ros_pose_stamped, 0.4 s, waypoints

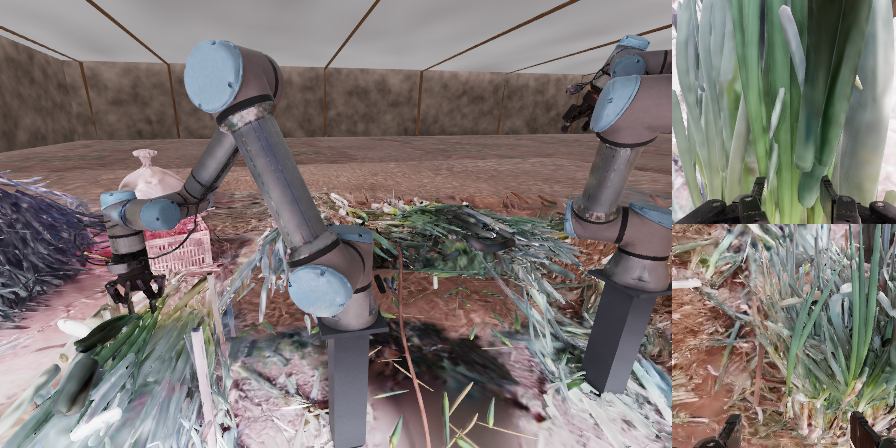R 375 -501 563, 49 0 -87, -4 100 -2, 88. L 149 980 123, -9 -4 -100, -1 100 -4, 48. Camera -711 627 628, 93 -19 -32, -20 -98 0
right_pose: {position: {x: 0.3747, y: -0.5010, z: 0.5633}, orientation: {x: -0.020, y: 0.967, z: -0.005, w: 0.253}}
right_gripper: {position: 0.0876}
left_pose: {position: {x: 0.1492, y: 0.9802, z: 0.1233}, orientation: {x: 0.003, y: -0.999, z: 0.019, w: 0.044}}
left_gripper: {position: 0.0482}

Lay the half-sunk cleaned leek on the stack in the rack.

left_pose: {position: {x: 0.1688, y: 0.9576, z: 0.2148}, orientation: {x: 0.003, y: -0.999, z: 0.019, w: 0.043}}
left_gripper: {position: 0.0485}
